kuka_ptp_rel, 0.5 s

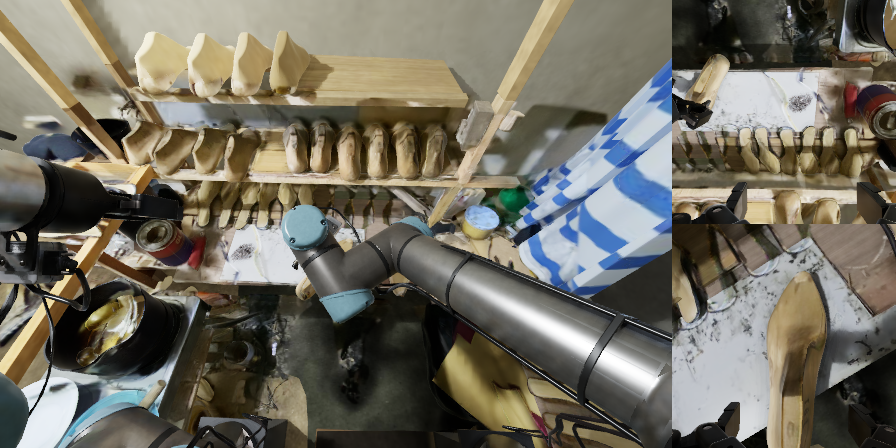R joints 125 -74 107 -135 -96 -112, 430 122 122, 23 3 -97, -54 -83 -15, 88. L joints 73 -127 111 -104 -82 -15, 373 362 430, 51 -1 -86, 1 100 -1, 88. Camera 138 48 752, 56 4 -82, 4 -100 -2

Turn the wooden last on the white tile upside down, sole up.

R: PTP_REL {A1 -0.50, A2 6.24, A3 1.27, A4 -7.03, A5 -0.76, A6 -0.06}
